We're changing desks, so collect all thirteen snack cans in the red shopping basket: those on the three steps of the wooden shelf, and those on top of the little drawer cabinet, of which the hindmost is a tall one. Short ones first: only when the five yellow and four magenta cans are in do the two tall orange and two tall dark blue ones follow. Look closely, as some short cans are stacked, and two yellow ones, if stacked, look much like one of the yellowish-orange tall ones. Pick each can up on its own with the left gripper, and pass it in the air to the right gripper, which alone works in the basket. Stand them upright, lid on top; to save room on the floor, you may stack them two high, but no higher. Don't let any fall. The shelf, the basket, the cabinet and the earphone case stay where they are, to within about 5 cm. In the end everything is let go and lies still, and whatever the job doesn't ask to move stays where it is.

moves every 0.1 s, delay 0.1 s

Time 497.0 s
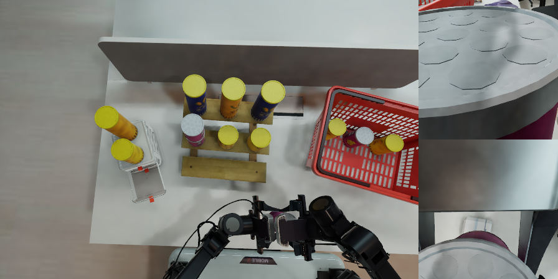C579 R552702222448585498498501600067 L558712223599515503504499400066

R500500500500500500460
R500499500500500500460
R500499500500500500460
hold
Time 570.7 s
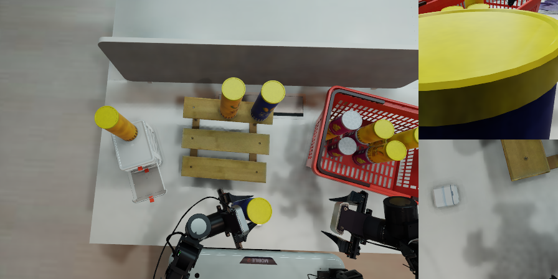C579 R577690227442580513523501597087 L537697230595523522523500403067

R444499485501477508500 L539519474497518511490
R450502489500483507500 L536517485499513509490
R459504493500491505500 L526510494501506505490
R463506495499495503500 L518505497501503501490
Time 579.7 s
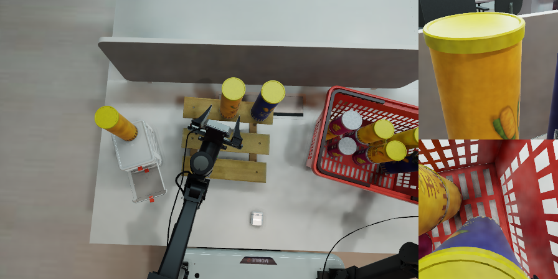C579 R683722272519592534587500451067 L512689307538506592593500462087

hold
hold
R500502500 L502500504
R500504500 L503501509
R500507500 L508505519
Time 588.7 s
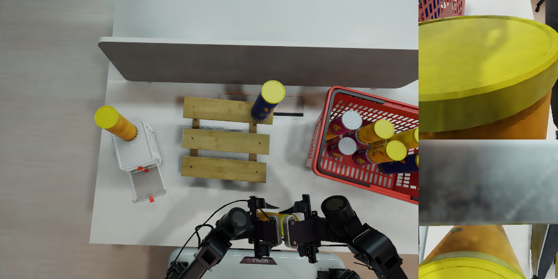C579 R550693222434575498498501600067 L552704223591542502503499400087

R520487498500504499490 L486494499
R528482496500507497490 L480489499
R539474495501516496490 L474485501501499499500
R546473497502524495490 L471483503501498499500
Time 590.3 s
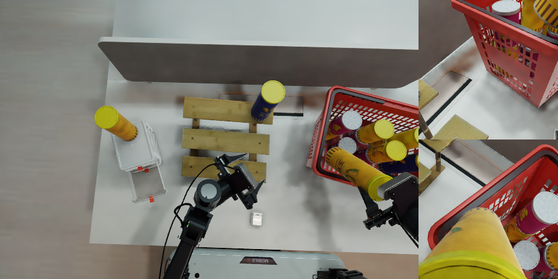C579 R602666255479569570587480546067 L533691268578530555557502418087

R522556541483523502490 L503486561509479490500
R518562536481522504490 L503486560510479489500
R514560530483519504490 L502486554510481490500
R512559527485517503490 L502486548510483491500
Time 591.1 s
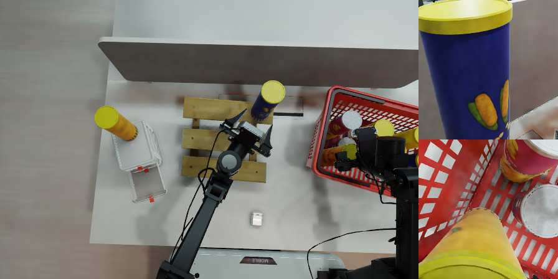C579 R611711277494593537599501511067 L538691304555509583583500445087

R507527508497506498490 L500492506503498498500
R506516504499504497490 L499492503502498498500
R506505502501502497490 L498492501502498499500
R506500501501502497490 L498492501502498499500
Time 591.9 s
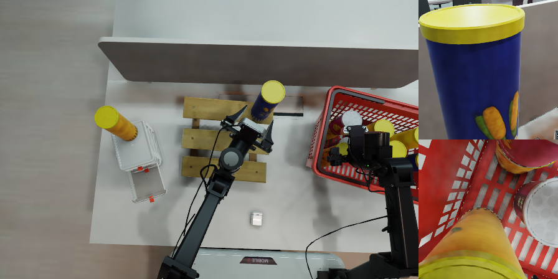C579 R612722280496595532600502505067 L538690306553507584584500446087

R504497500 L500497500
R502497500
R501498500
hold
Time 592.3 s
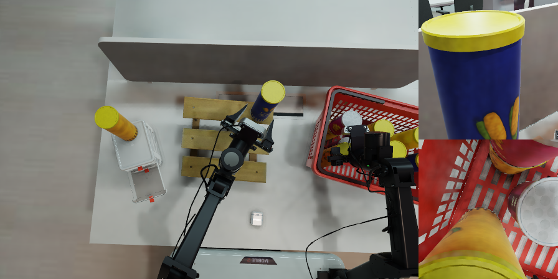C579 R613722280498595533600500505067 L538689306553506585585500447087

hold
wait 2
R500502500 L502501504
R500504500 L505501508
R500507500 L511506517
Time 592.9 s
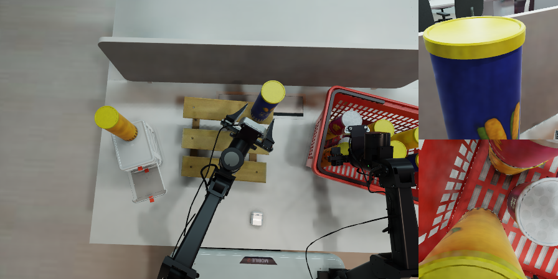C579 R613722280498594533600500505067 L539688307553505585585500447087

R500510500 L517511525
R500508501 L518514528
R500506501 L517515527
R500503501 L512512520
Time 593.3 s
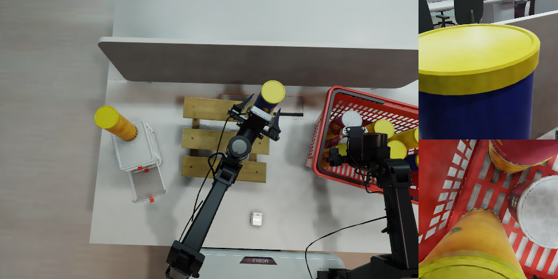C579 R613724279498595533600500505067 L545689316553504585585500447087

R500502500 L508510513
L504507506
L502506502
L501506501
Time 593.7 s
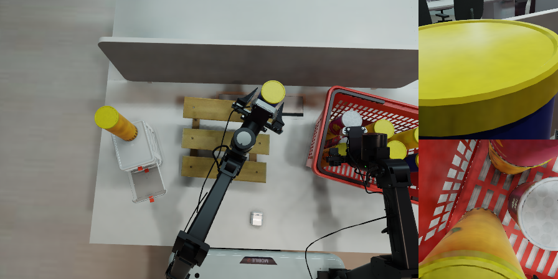C579 R613725280498594533600500505067 L547691320553505585585500447087

L501506501
L501505501
L500502500
hold
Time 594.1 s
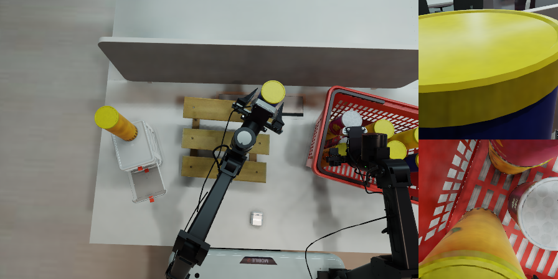C579 R613725280498594533600500505067 L548692320553506585585500447087

hold
hold
R500501500500500500522 L500500500500500500460
R500501500500500500522 L500500500500500500460
R500501500500500500518 L500500500500500500460
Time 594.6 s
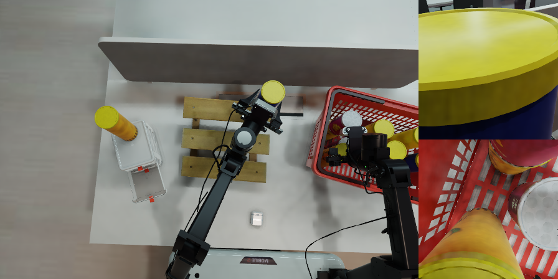C579 R613725280498594533600500505077 L548692320553506585585500447070

L500500500500500500460
L500500500500500500460
L500500500500500500460
hold
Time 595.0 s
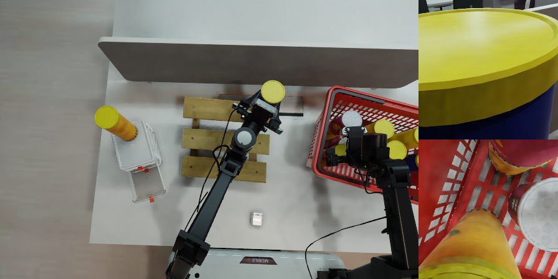C579 R613725280498594533600500505087 L548692320553506585585500447066

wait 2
R500495499 L499496499
R500491498 L499491498
R500479495501499501500 L498487490500502500490
R500472492501497501500 L497482483500504500490
R499463485503493502500 L495480467501509500490
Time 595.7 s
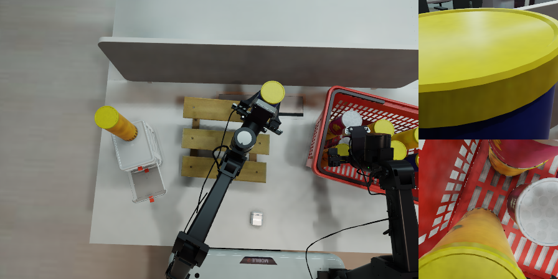C579 R613720279498594535600500505087 L547692319553509584584500446067

R498458479504490503500 L494478454502513499490
R492459474504485503500 L492480440503516499490
R487464471504481503500 L492482432503518499490
R479474466503475503500 L492486428503520499490
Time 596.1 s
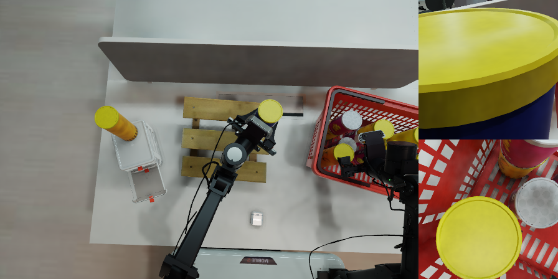C579 R612704272491591540598502518087 L544689300565512575575498434067

R473479463502471503500 L492489427504521500490
R468484459502467503500 L492494427504521500490
R465488457502466503500 L493499426504520500490
R463491457503466503500 L494504426503520501490
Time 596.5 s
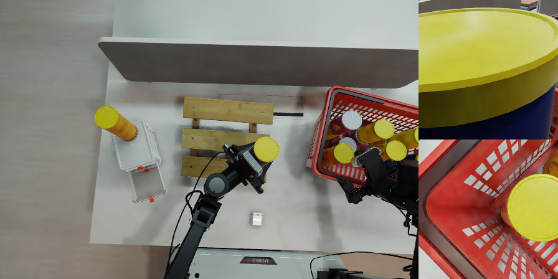C579 R601694256472588538583503555087 L539689269583512554555497416067

R462492458504466504500 L495506426503521502490
R462494459504466505500 L498509427503521504490
R462495459504466506500 L501512427503522505490
R459497459504466507500 L507516436502521506490
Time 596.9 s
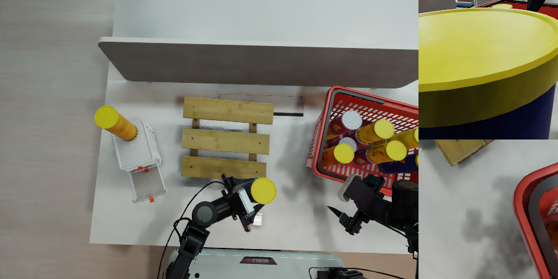C579 R588691240454585527554502584087 L537692241593515532533500405067

R458497459503466508500 L510517445501519507490
R453497464502467509500 L518519461499516508490
R450498468501469509500 L523519472498515509490
R450501477500476508500 L528518484498512509490
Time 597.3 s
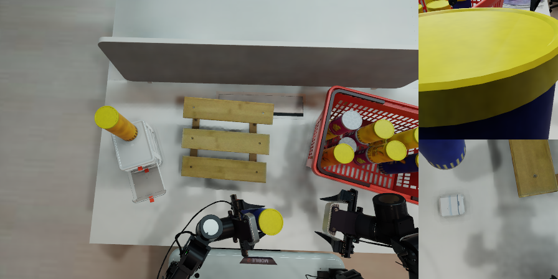C579 R574690228441580512520500598087 L542699226596524514514500401067

R451504486499482507500 L530515491499509508490
R456507493499490505500 L524510496501505504490
R460509495498495503500 L517504499502503501490
R472508498498499502500 L509497501502501499490
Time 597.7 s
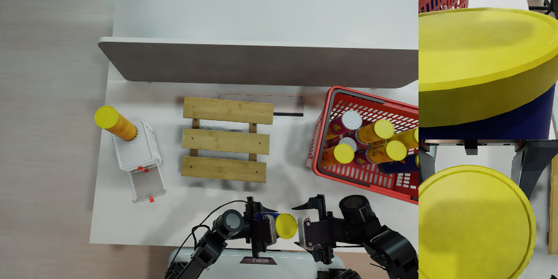C579 R557691222435576499498500600087 L552706222594534503505497400067

R481507501 L505494501502501498490
R490504502 L503493500502501497490
R495503501 L502494500502502497490
R498503501 L502494500502502498490
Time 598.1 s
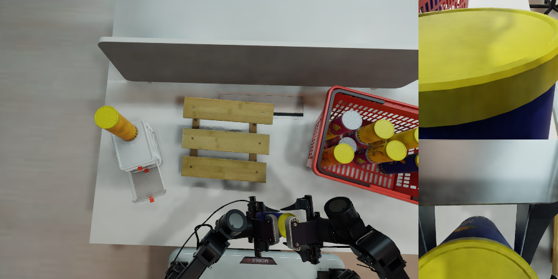C579 R551693222434575499498500600087 L553706223594534504505498400067

R498502500 L502495499
R498502500 L501495499
R498502500 L501497499
R498501500 L501498499
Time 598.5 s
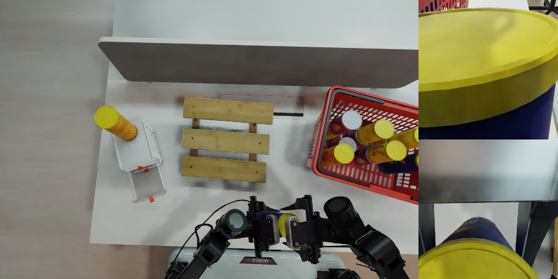C579 R551693222434575499498500600087 L553706223594534503504498400067

hold
hold
hold
hold
R499499499500499501460
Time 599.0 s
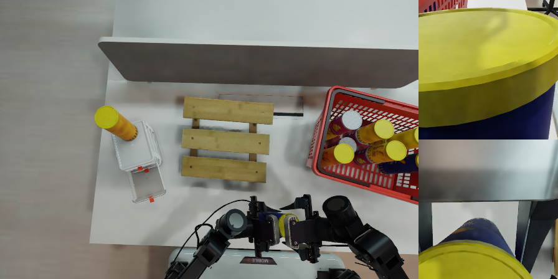C579 R551694222434575498498501600087 L553705223594533502503499400067

R499500500500499501460
R500500500500500500460
R500500500500500500460
R500500500500500500460
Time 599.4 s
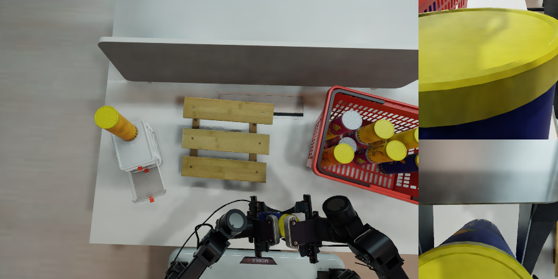C579 R551694222434575498498501600067 L553705223594533502503499400067

R500500500500500500460
hold
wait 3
L500500500500499500522
L500500500500499500522
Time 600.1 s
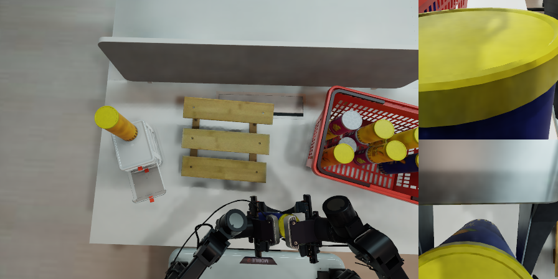C579 R551694222434575498498501600067 L553705223594533502503499400068

L500500500500499500518
L498503501
L498504501
L499504501
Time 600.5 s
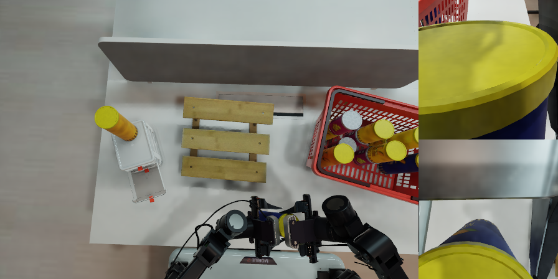C579 R551694222434575498498501600067 L554704222595532503503500400087

L499503501
L499503500
L499502500
R505497500 L496500500
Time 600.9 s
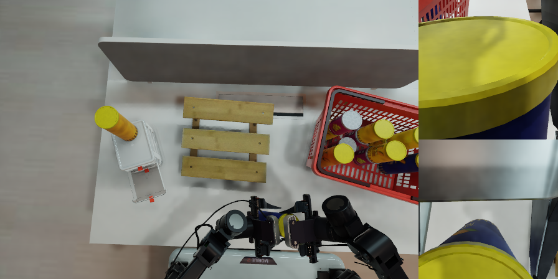C579 R551694222434575498498501600067 L554705223595533503503500400087

R509494500 L493499500
R520486500500504500490 L484495499
R527479499501507500490 L476493499
R538472497501515499490 L467491500500499500500
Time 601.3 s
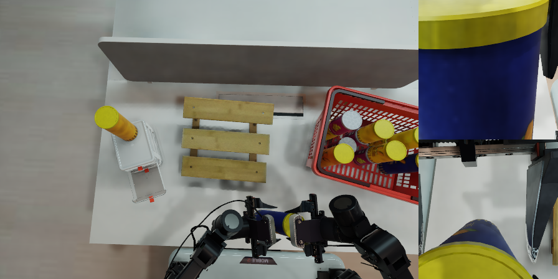C579 R555691223435576500502502600067 L549703223594533505505499400087

R545468497502523498490 L462489502500497499500
R549464503505529499490 L455489509501490498500
R551461511508532501490 L450490514501485498500
R549462520511533502490 L447493520501480499500
